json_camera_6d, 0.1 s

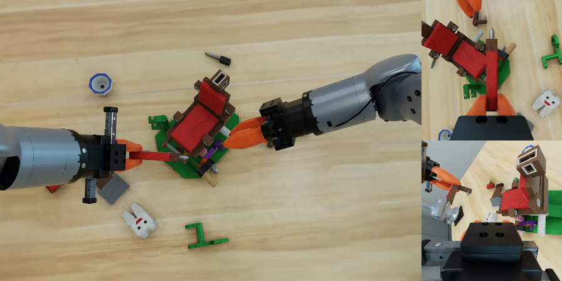R 36 -4 593, -86 27 44, 31 -41 86, 31. L -111 22 554, 47 2 88, -4 100 0, 12. Camera 756, 0 -30 -95
{"right": {"position": [0.036, -0.004, 0.593], "rotation": [-0.410, -0.872, -0.268, 0.313, -0.410, 0.857], "gripper": 0.031}, "left": {"position": [-0.111, 0.022, 0.554], "rotation": [0.881, 0.038, -0.472, -0.043, 0.999, 0.000], "gripper": 0.012}}

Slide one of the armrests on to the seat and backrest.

{"right": {"position": [0.048, -0.008, 0.603], "rotation": [-0.417, -0.863, -0.286, 0.322, -0.435, 0.841], "gripper": 0.032}, "left": {"position": [-0.110, 0.021, 0.556], "rotation": [0.888, 0.005, -0.460, -0.020, 0.999, -0.026], "gripper": 0.000}}
